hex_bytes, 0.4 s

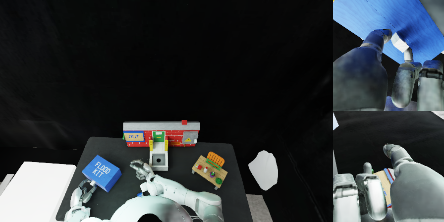R -196 1037 487, -95 -27 15, 9 -71 -70, 36, tips -54 -68 200, -51 -114 199, -26 -72 102, -8 -80 92, 10 -88 83. L -448 1122 394, 46 41 79, -87 0 50, 36, tips -47 75 194, -45 119 194, -23 77 100, -6 82 91, 13 89 80. Camera 1183, 2 73 68, 100 -3 0

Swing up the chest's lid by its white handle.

8008008008008008009928008008008008008008008008008008008008008008007FD803802800800800A3F800800800800800800800800800800800800800800800
